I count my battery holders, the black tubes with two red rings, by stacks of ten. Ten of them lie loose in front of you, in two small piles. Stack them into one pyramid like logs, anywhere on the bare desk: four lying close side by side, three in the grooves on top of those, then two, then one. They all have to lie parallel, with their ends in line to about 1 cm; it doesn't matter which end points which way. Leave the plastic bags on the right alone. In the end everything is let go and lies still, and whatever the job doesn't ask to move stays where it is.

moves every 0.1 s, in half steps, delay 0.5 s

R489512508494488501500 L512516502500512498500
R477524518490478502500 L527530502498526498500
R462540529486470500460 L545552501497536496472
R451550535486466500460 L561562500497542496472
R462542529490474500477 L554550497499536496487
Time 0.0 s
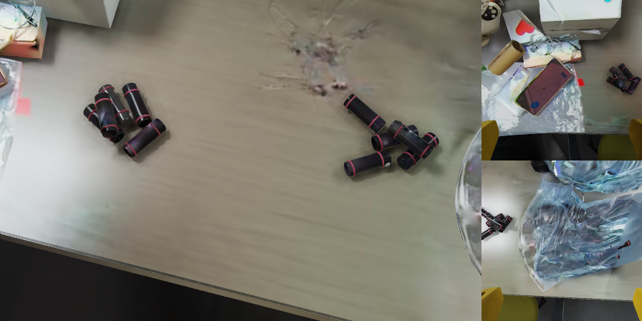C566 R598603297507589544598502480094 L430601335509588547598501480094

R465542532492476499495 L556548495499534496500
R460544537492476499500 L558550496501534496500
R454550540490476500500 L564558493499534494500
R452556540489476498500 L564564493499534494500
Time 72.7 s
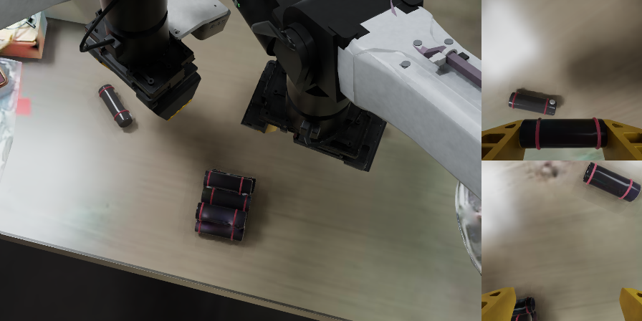C566 R526659326510598516592497462075 L481659338499600502573503432050

R519484527499508506500 L532490450505476493490
R512482522499510506500 L535492443507472493490
R508482521501510506500 L528492449505476495504
R509484519499514504500 L532490446507474495500
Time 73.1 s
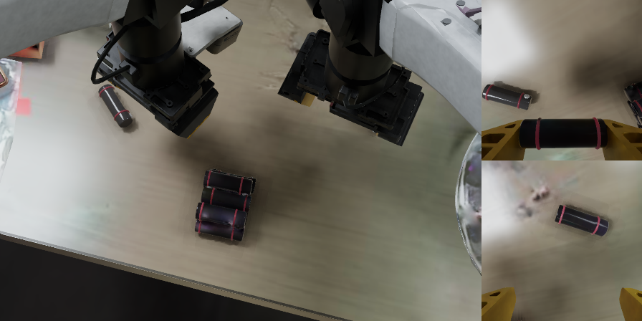C566 R536658333510599512589497455075 L487657331502600506579502438050

R504484513497518505500 L532492448509472494490
R498486512499514506500 L522496460508476497490
R500494512499518506500 L520496464510474496504
R502500510499520506500 L517496469510470496500
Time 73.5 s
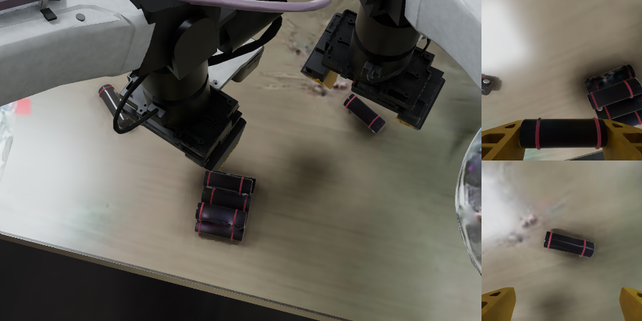C566 R541658338508599509587497450075 L494656322504600508584501445050

R500500510501518506500 L510496476510476496490
R497504507499520506500 L504506489510474496490
R495508505497522507500 L498516500512472496504
R495512505497520507500 L495522505512472498500
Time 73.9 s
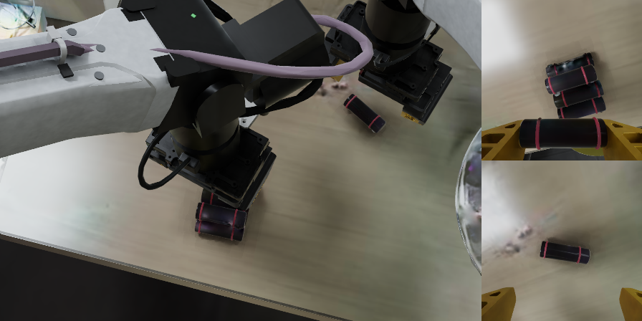C566 R543658339508600506583497445075 L500655313506599511588500453050

R495512505499518506500 L493522505512474500490
R493504507501514506500 L491518508510476500490
R493498505503510504500 L491518510508482501504
R494498503500508502500 L492520512506484501500
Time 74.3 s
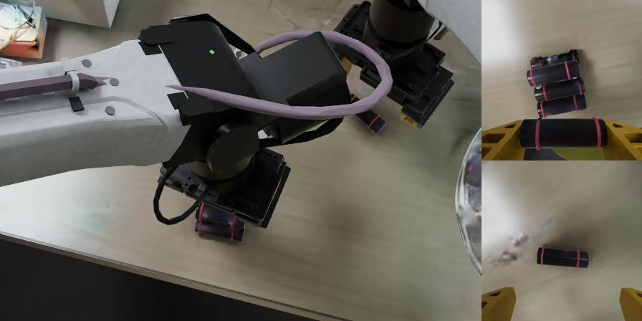C566 R544661339507600503578497438075 L503656309507599516593500463050

R496498503 L492522512507488503490
R496498503 L489526510505488505490
R496496503 L489524508503492506504
R496496503 L488524504501494506500
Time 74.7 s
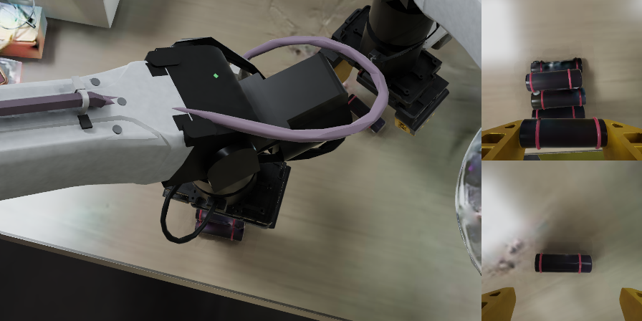C566 R543663340505600501573497432075 L504659310506597522597499475050

R496496503 L488522502501496508490
R496496503 L488522502501498508490
R497494505 L488520502501498508504
R497494505 L490520502499498506500
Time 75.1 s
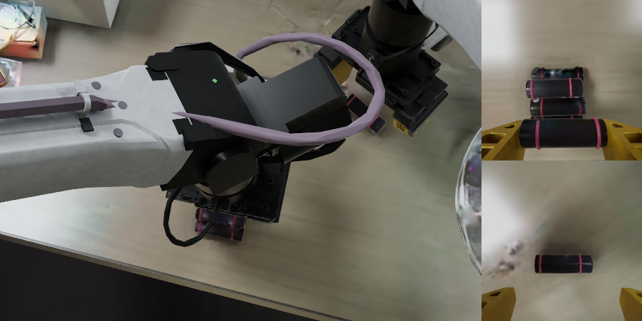C566 R543664339505600501572497431075 L504659311507597525598498480050

R498494502 L492518499499500506490
R498496500 L494510501
L498504500500500502504
hold
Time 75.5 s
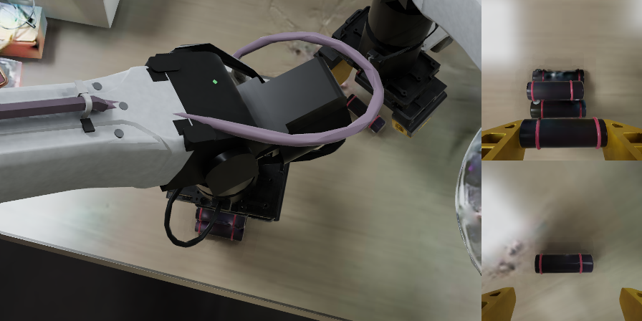C566 R543664340505600501571497430075 L504660312506597525598498481050

L500500502500500500490
R502508500 L500506502
R504516499 L500510502500500500504
R505526495 L498514500
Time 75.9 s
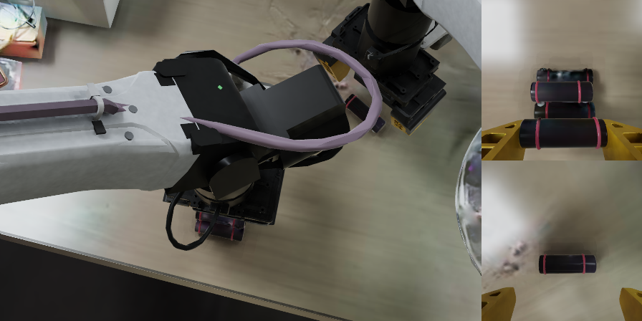C566 R543663340504600501571498430075 L503662312504597525598501481050

R506534489 L496514503500500500490
R508536487 L499512504
R508532488 L499508504498500500504
R507524491 L498506502
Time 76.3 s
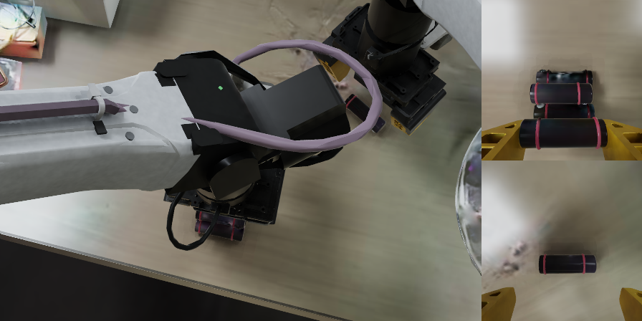C566 R543663340504600502571498430075 L503662312504597525598501481050

R507524491 L498504502498502500490
R507526491 L501502504
R508528488 L501502504500502500504
R507528491 L499502504
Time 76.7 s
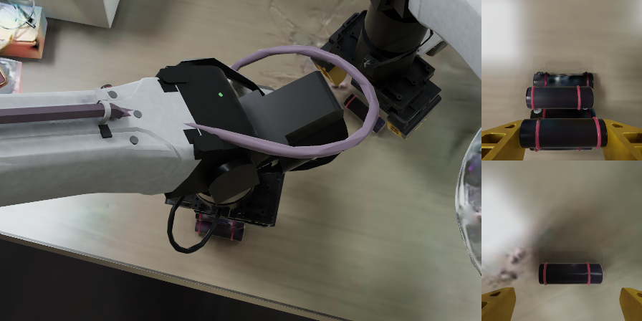C566 R543668341504600503571499430075 L503665312504597525598500481050

R507530493 L499502506498502500490
R507534493 L499502506
R507530491 L499500506498502500504
R508526488494498499500 L499498506
